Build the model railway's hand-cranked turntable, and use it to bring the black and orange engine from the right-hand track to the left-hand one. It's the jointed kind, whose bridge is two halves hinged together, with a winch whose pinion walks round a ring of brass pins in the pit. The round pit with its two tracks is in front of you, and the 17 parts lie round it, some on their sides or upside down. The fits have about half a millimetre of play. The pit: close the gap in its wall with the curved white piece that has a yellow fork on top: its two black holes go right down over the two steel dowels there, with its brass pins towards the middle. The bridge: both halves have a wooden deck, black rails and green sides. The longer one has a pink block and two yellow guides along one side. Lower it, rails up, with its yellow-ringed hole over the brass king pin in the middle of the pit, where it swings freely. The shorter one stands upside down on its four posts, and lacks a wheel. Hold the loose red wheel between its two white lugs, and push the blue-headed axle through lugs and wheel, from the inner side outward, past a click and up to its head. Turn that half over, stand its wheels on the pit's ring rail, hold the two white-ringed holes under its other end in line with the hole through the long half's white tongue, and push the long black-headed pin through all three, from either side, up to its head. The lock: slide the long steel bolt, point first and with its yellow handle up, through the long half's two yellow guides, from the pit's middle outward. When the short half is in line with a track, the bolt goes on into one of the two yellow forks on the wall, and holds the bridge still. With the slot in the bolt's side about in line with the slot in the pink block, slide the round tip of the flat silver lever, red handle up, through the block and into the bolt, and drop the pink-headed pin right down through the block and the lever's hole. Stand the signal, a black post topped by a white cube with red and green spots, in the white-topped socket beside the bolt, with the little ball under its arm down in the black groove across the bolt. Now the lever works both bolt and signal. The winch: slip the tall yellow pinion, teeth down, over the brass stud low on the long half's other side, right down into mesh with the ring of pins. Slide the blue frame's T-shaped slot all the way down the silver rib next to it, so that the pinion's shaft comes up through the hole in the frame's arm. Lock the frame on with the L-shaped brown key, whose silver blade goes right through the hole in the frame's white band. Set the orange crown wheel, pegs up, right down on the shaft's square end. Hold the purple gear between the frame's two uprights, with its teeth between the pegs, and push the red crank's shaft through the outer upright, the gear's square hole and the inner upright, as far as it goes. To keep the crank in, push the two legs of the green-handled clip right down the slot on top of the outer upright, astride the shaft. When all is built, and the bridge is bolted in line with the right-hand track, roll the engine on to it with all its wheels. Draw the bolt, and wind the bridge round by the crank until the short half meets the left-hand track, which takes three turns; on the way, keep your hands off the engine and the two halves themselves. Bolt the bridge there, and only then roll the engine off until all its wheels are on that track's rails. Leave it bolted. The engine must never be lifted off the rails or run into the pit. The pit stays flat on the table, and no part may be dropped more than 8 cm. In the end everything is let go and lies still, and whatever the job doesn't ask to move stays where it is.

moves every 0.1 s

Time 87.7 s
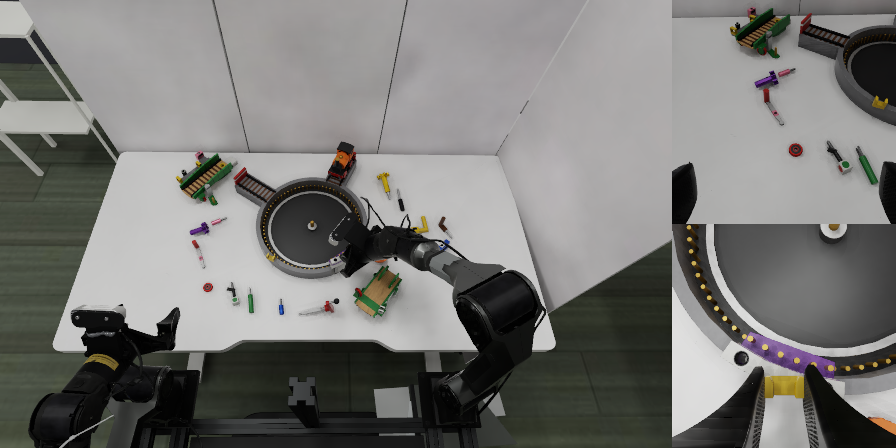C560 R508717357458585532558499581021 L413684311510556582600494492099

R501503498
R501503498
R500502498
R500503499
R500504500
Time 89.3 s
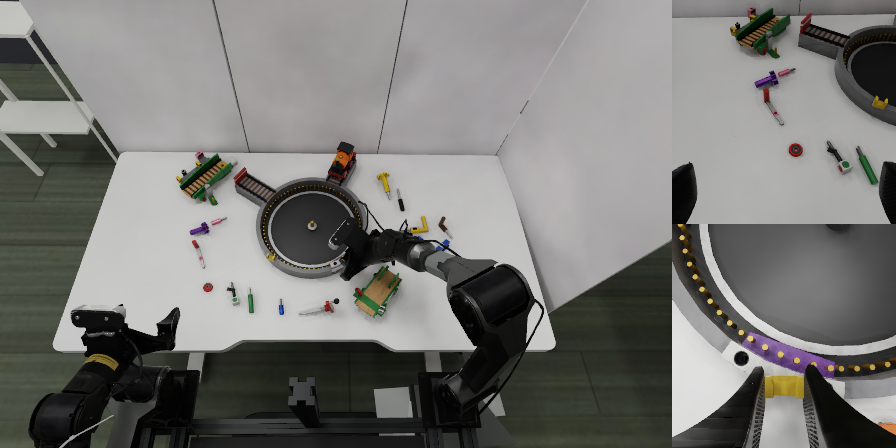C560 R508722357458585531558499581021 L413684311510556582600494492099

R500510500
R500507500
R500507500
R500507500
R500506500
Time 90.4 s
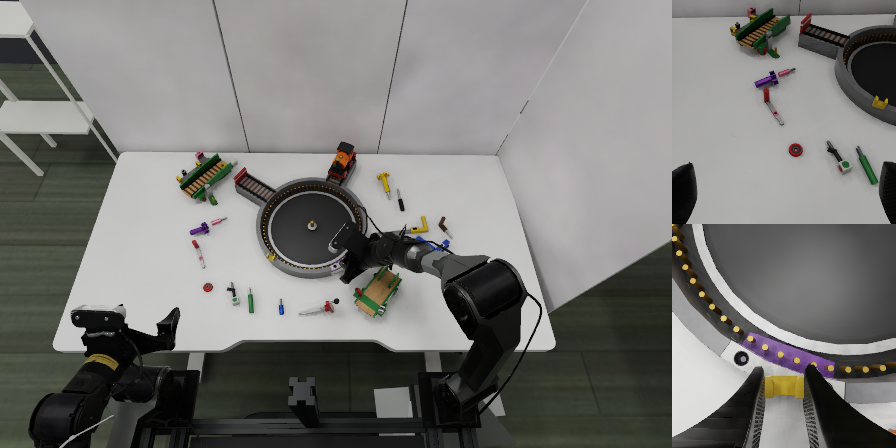C560 R508726357458585532558499581021 L413684311510556582600494492099

R500500500500500500514
R500500500500500500512
hold
hold
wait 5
R503490497 L500499507492500501479
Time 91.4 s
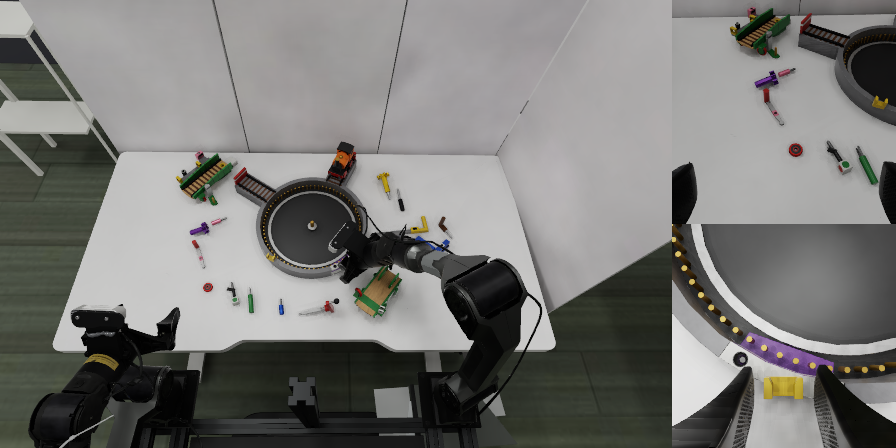C560 R508726357458585532558498581033 L413684311509557582600494492094

R506480495 L500499514484501502479
R511468494500502501500 L501497520480501503489
R516460494500503502500 L501496522481502503500
R517460495500504502500 L501497521483502502500
R520460497501507502500 L502497524484503501500
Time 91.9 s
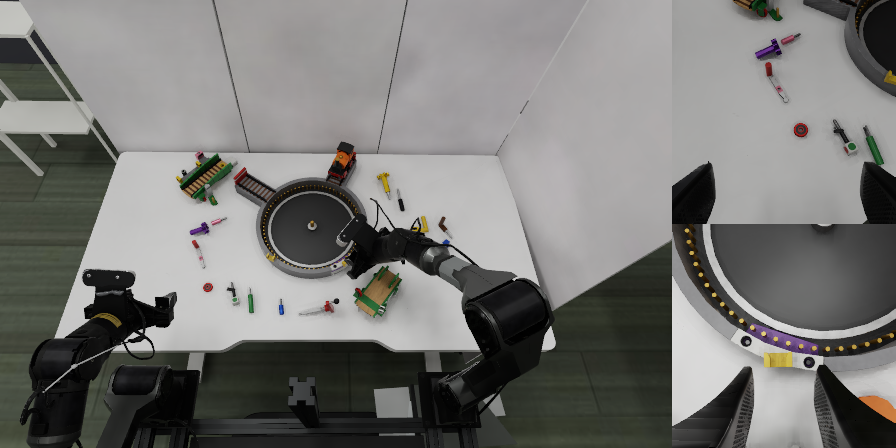C560 R512714355458584533561499579033 L413683318507576565600497493079

R521459500502510503500 L503498527484504501500
R523456503503512504500 L503498530484505501500
R524456503503513504500 L503498535485505500500
R524456503504513503500 L502498539486506500500
R524456503505514503500 L502499542486506499500
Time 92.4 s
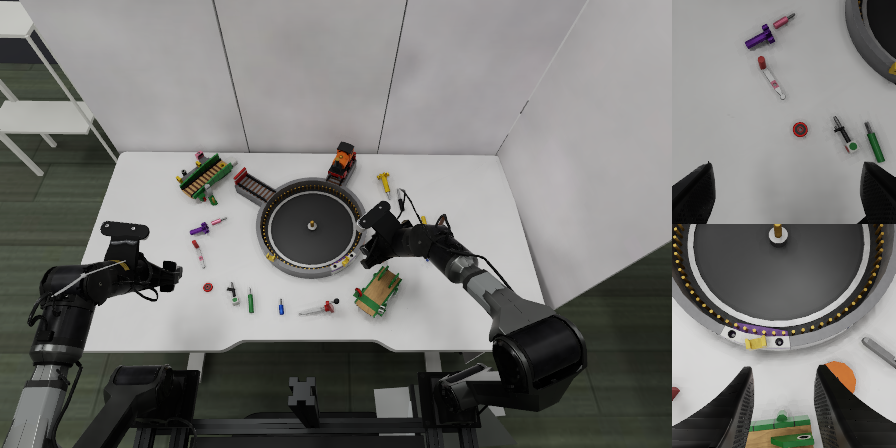C560 R521699355460581543573500568033 L414683332509588546599496487079

R518467503504510502500 L502500530490505499500
R518467502504510502500 L503501530492505499500
R521465502504511502500 L503503534492506499500
R524459502505513503500 L503501541493507499500
R519466502505511503500 L502502532495505499500
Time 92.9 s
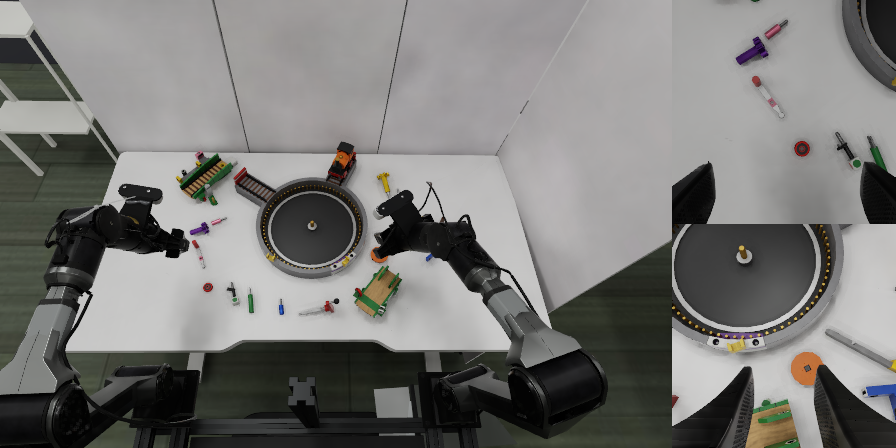C560 R529687355465578552583500556033 L414684347512593534598494480079

R519467501505511502500 L502504531495505498500
R521465500505512502500 L502504535496506498500
R525460500506514503500 L502505541496507498500
R520467500505511502500 L502505531497505498500
R520469500505511502500 L502506531497505498500
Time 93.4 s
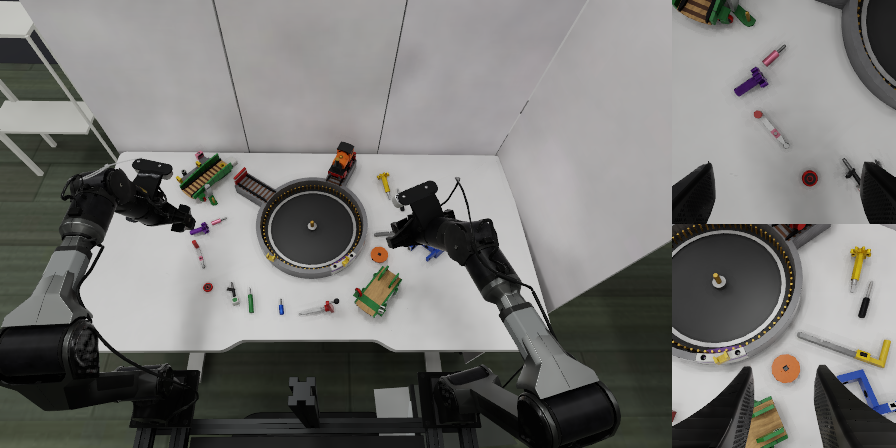C560 R536676355471574560590500543033 L414686361516594529596492474079

R521469499505512502500 L501507534498506498500
R523465498506513502500 L501508541498507498500
R519471499505510502500 L501507531498505498500
R516474499505509502500 L502508530499505498500
R515476498504508501500 L501510533499506498500
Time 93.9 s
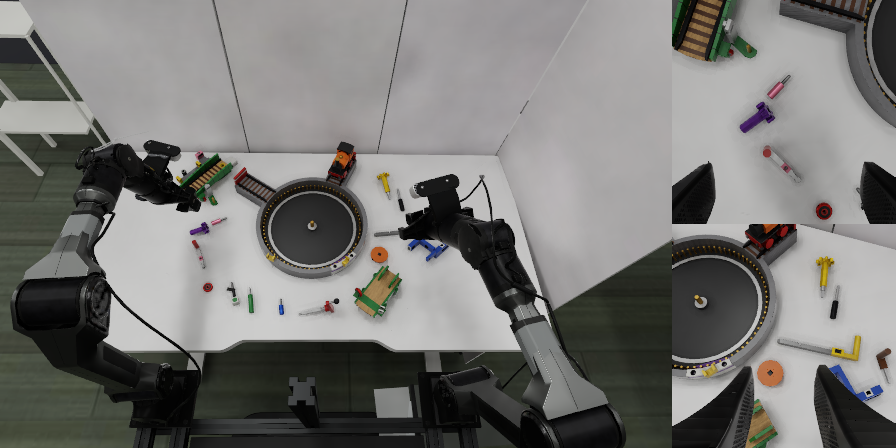C560 R542668354478571567595501531033 L414690375519595526594490467079

R516475498504509501500 L501512539500507498500
R513479498504507501500 L501510530500505499500
R512481498504506501500 L501511529500505499500
R511482498504506501500 L501511533501506498500
R511481498504506501500 L501514539502507498500
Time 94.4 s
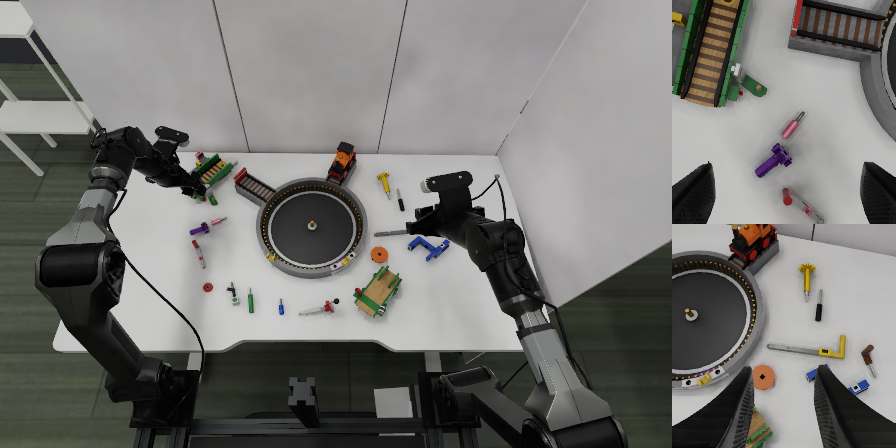C560 R546663354483569570597501523033 L414695390522594526591490460079

R510483499504505501500 L501512529501505498500
R507487499503504500500 L501513528501505498500
R505489499502502500500 L501514532502506498500
R504490499 L501517537503507498500
R503491499 L501514527502506498500
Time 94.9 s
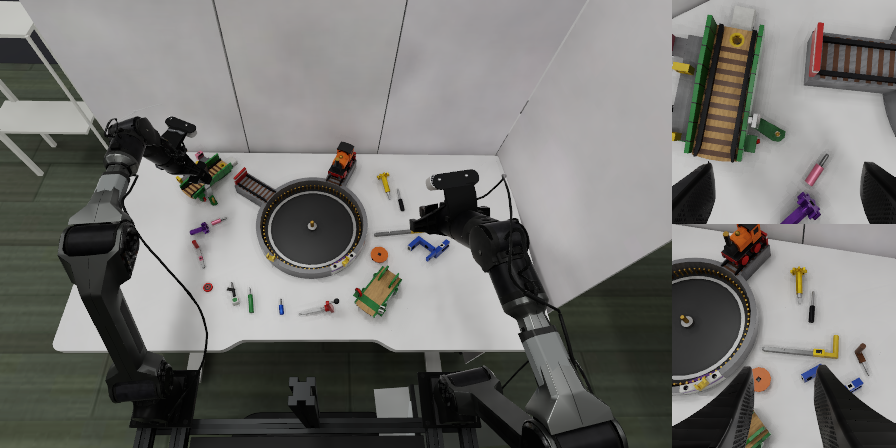C560 R547661354485569571598502520033 L414702404525593527588490453079

R503491499 L501515527502505499500
R502493499 L500516530503506499500
R502495500 L500520535504507499500
R501497500 L501516526503506498500
L501517525504506498500
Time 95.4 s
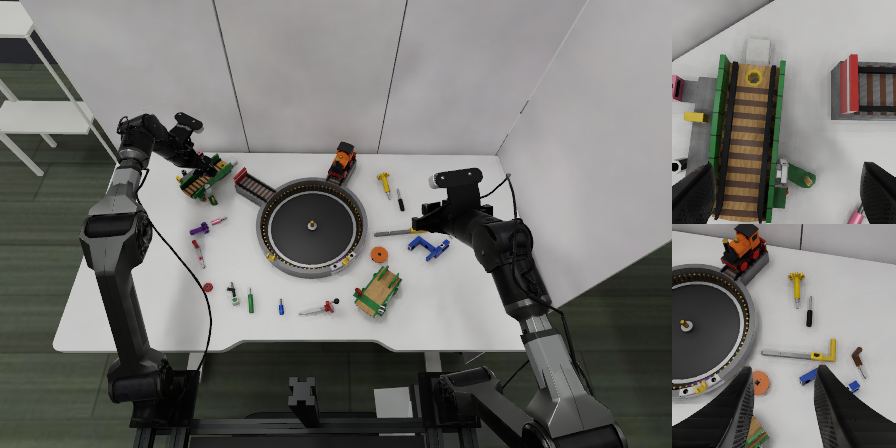C560 R548659354485567572598501519033 L413710416527592529584493446079

L501517527505506499500
L500518529506506499500
L500515522504505499500
L501513517504504499500
L501511514503503499500
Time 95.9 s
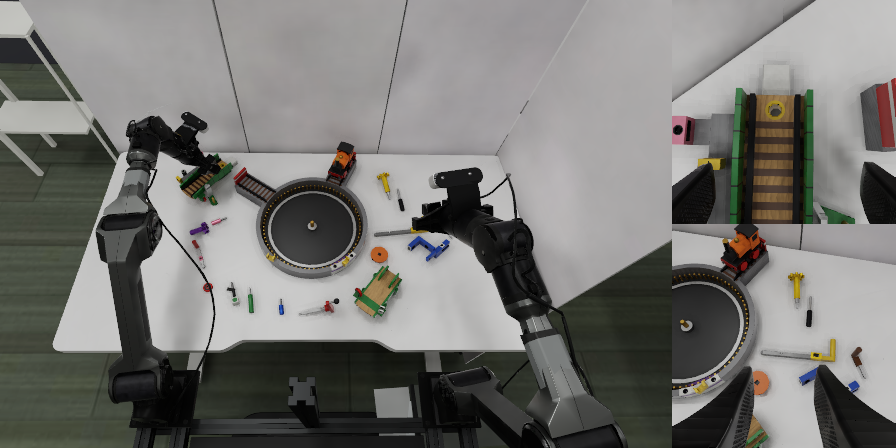C560 R548659354485567572598501519033 L413718425529590533580496440079

L502510513503503499500
L502508512503503499500
L502506508502502499500
L502505505
L503505503
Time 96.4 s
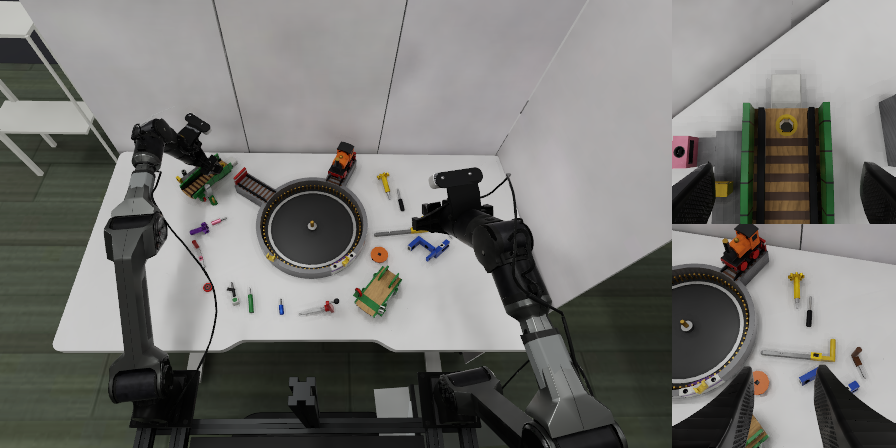C560 R548659354485567572598501519033 L413722429530589535579497438079

L503505503
L503505504
L503504504
L503502503
L502499503
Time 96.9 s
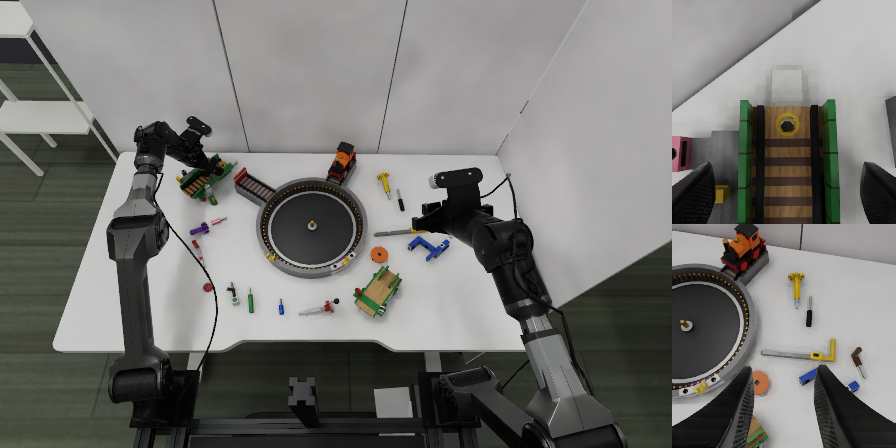C560 R548659354485567572598501519033 L413725429530589534579497438079

L502498503
L502498503
L502498502
L502497502
L502498502
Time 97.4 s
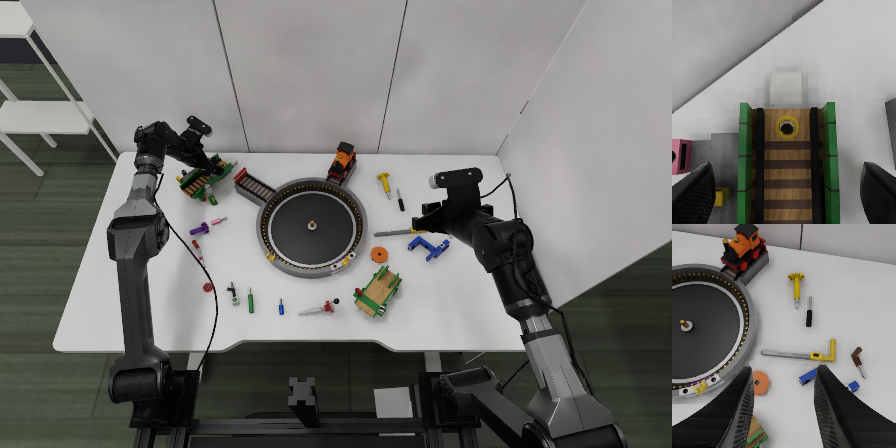C560 R548659354485567572598501519033 L413725430531589534579497438079

L501498502
L501498501
hold
hold
hold
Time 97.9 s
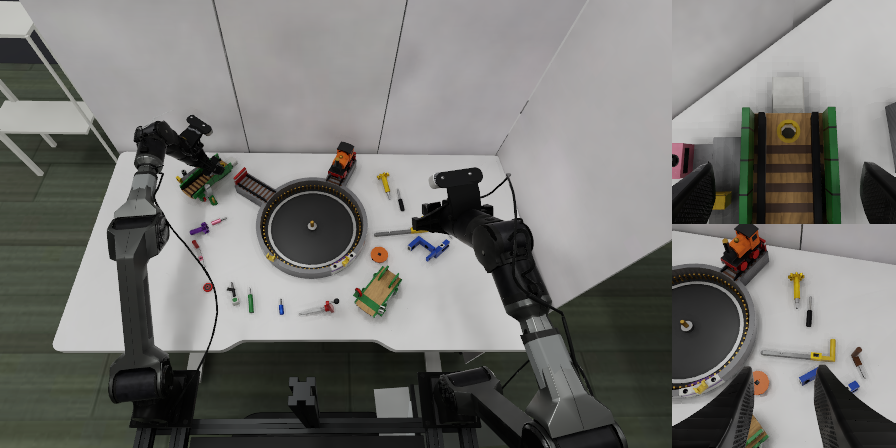C560 R548659354485567572598501519033 L413724430531588535579497438079

hold
L502505501501501500500
L503508503
L503509504
L503507503
L504508503
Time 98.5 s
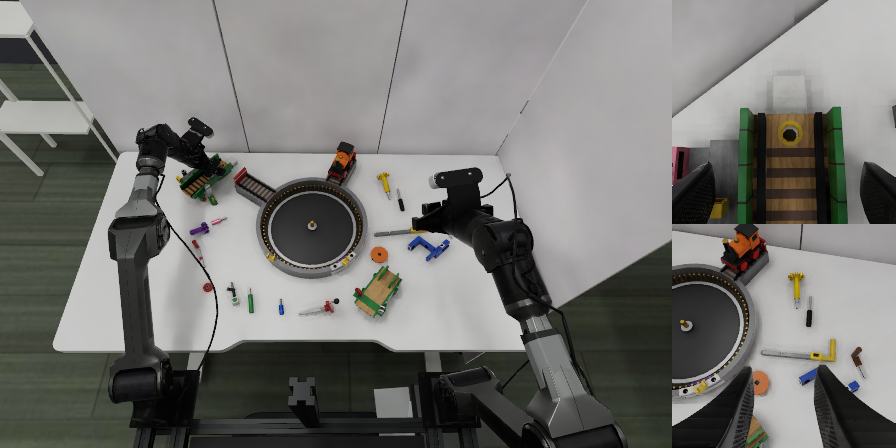C560 R548659354485567572598501519033 L414727431531588536578497438079

L505508503
L505508503
L505507503
L504506503
L503505503
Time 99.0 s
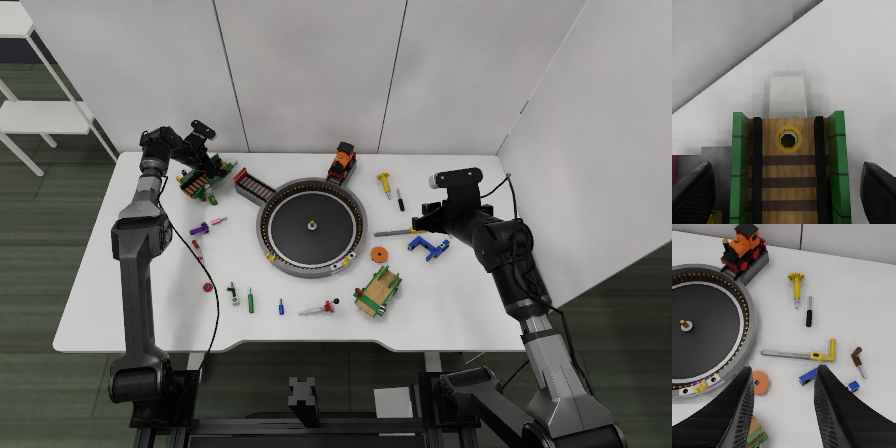C560 R548659354485567572598501519033 L414730431531588536578498438079

L503503502
L503502501
L503501501
L502501501
L502501500
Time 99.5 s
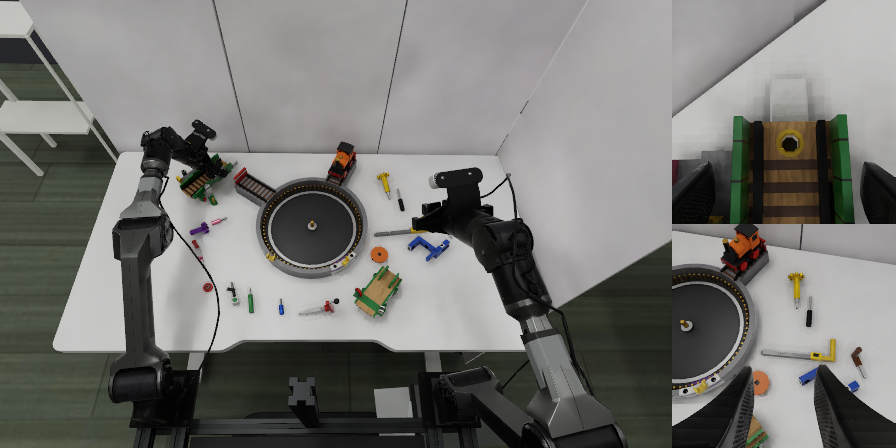C560 R548659354485567572598501519033 L415730432531588536578498438079

L502501500
hold
hold
hold
hold
hold
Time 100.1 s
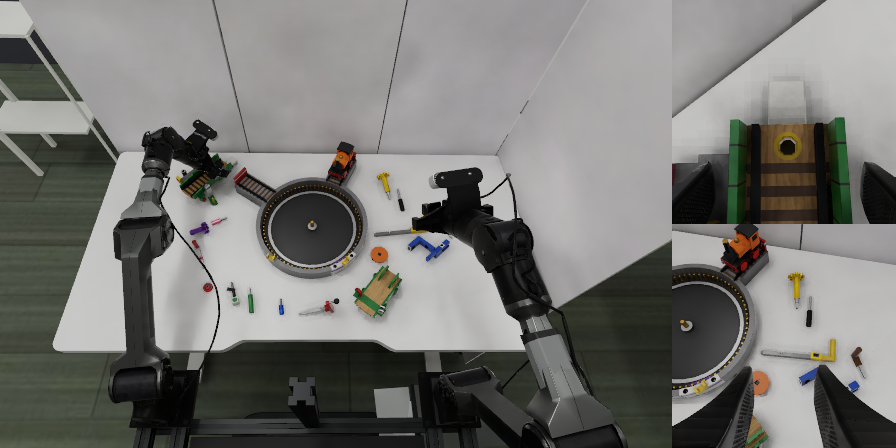C560 R548659354485567572598501519033 L415730432531588536578498437079

L500500499500500500460
L500500499500500500460
L500501499500500500460
L499500499500500500460
L499500499500500500460
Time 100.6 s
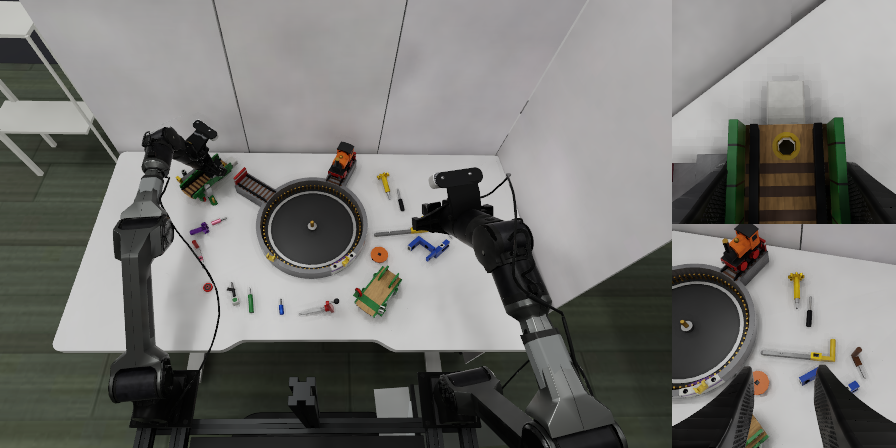C560 R548659354485567572598501519033 L415730432531588536578498438060

L499500500500500500460
hold
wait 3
L500490500
L500479500
L507463497501498500490
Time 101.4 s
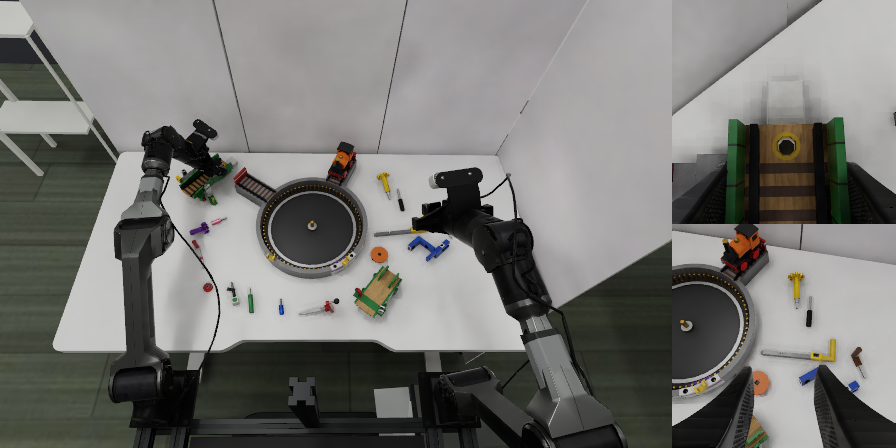C560 R548659354485567572598501519033 L416729431532588535578497437060

L513447495502495501490
L528442488502492502490
L541442482502491502490
L544453480502491502490
L541463482503491502490
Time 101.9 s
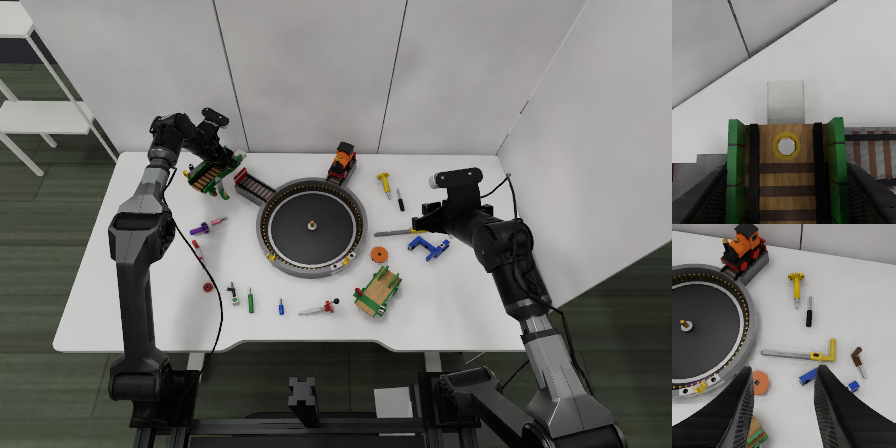C560 R548659354485567572598501519033 L429712424527590535583497444060

L535470484504491502490
L532474484504492502490
L533474483505492501490
L534475483506493501490
L535477482507494500490
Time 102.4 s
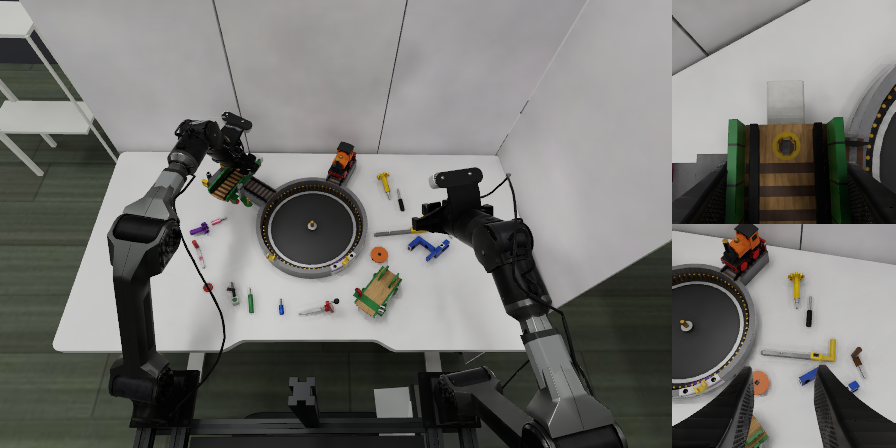C560 R548659354485567572598501519033 L443707414521591537588499452060

L535479482507494500490
L535480482507495499490
L535482481507495499490
L535483480508496498490
L535485480508497498490
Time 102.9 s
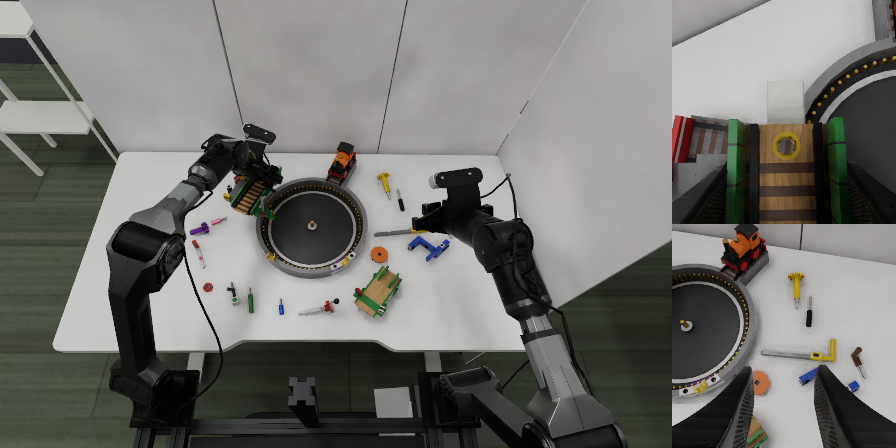C560 R548659354485567572598501519033 L458705404519589541591500458060

L535488480508498497490
L535490480507498497490
L535491480507498497490
L534494479507499496490
L534497479506500496490
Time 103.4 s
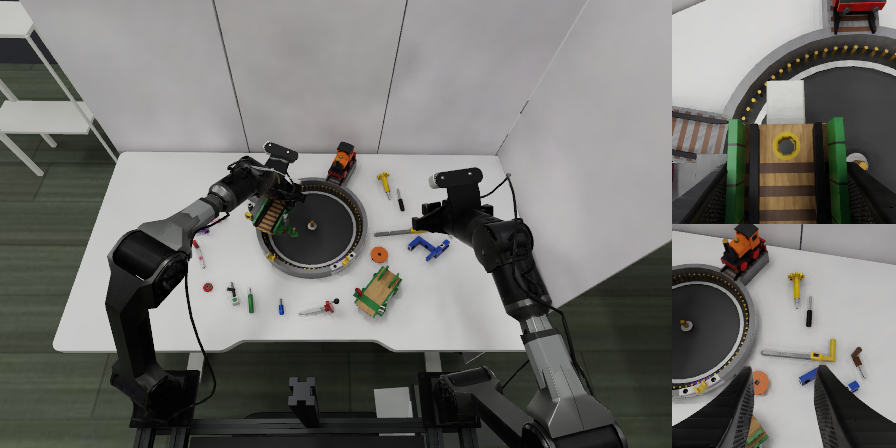C560 R548659354485567572598501519033 L471707392519588543591500459060

L534499479506500496490
L532504481505501496490
L528507484504501497490
L523507488503501497490
L516502494503501497490
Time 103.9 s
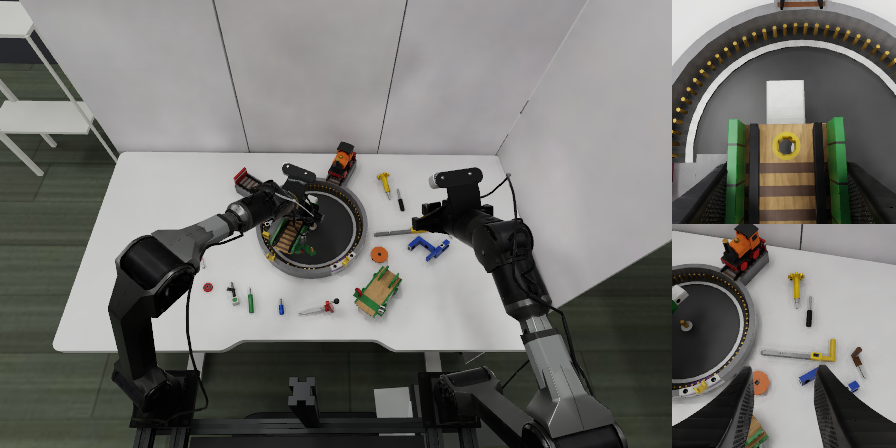C560 R548659354485567572598501519033 L481712383521587544591498459060

L511505498503501498490
L508508500502501499490
L508509501
L508508501502501500490
L507504502
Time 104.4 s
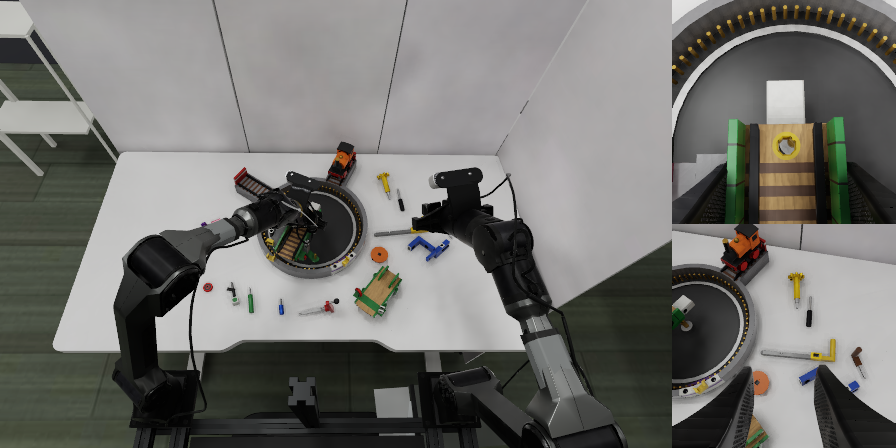C560 R548659354485567572598501519033 L483717381521588543591498459060

L506502503
L505502504
L505503504
L505504504
L505502504
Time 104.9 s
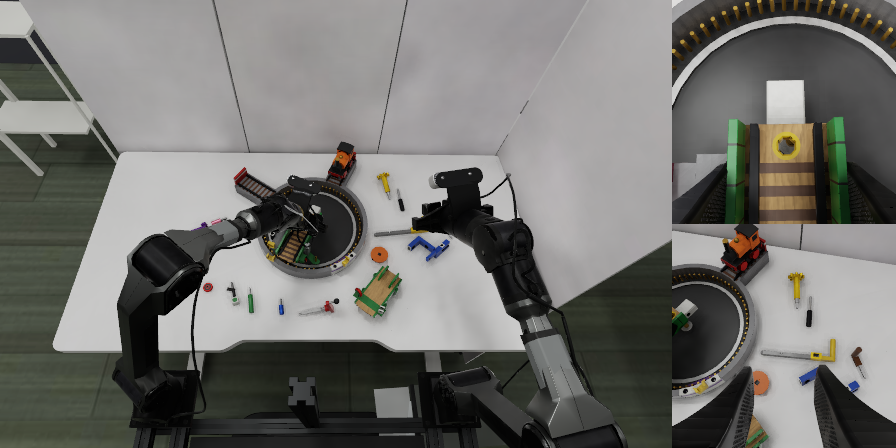C560 R548659354485567572598501519033 L483721381521588543591499459060

L505498504
L505496504
L505495503
L505495503
L505494503
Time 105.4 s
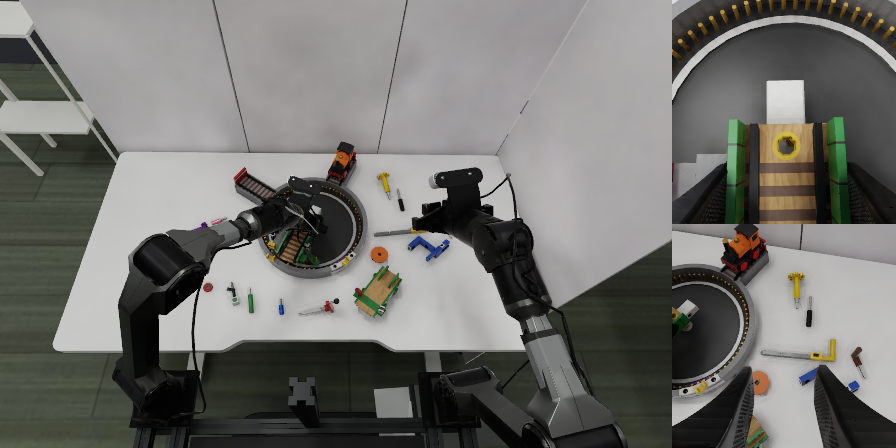C560 R548659354485567572598501519033 L483721382521588544591499459060

L504495503
L503496502
L502497502
L501497501
L500497501
L500498501
L500498501
L500498501
L500498501
L500498501
L500498501
L500498501
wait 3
L501502500
L501505499
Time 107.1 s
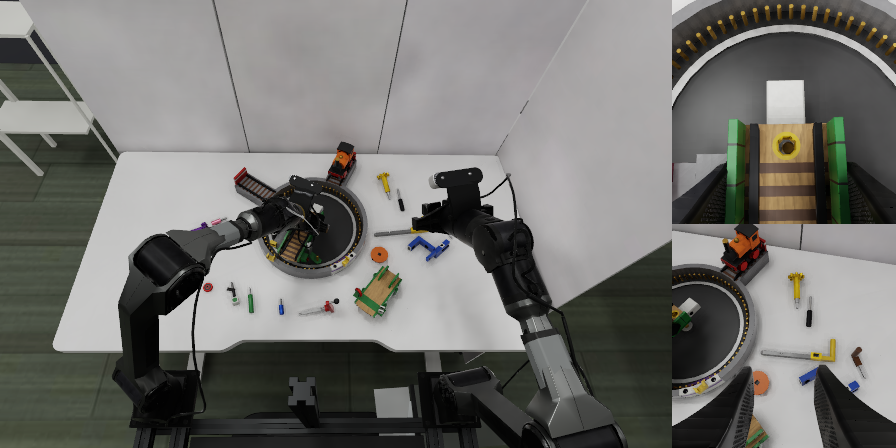C560 R548659354485567572598501519033 L484720382522587545591499458060

L501505499
L501505499
L500506498
L500507498
L499507498
L500507498
L499507497
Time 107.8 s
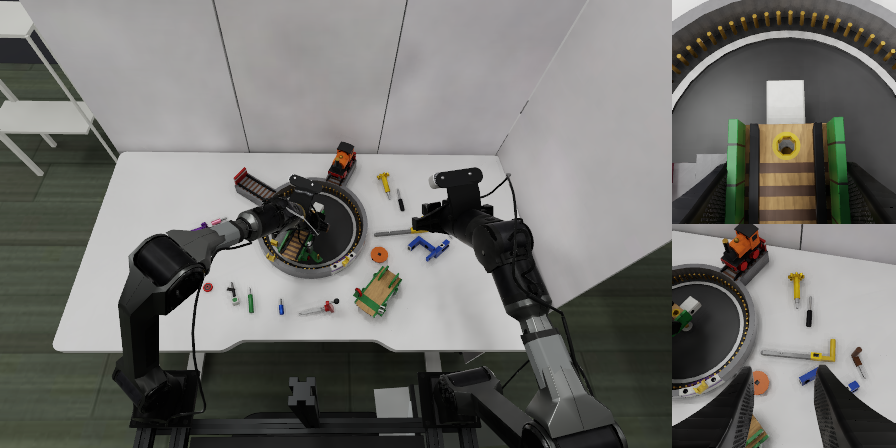C560 R548659354485567572598501519033 L485720383523586546591498458060

L499507497
L499506498
L500504499
L500504500
L500504500
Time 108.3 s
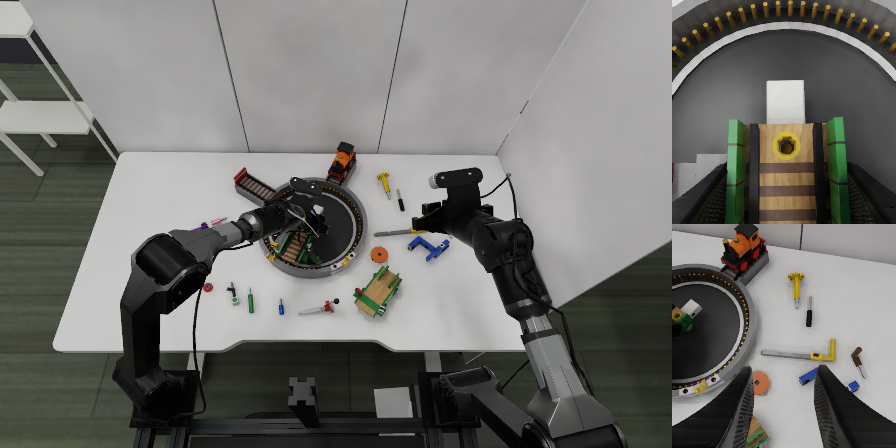C560 R548659354485567572598501519033 L484722382522587545591499458060

L499504500
L499505500
L499503500
hold
hold
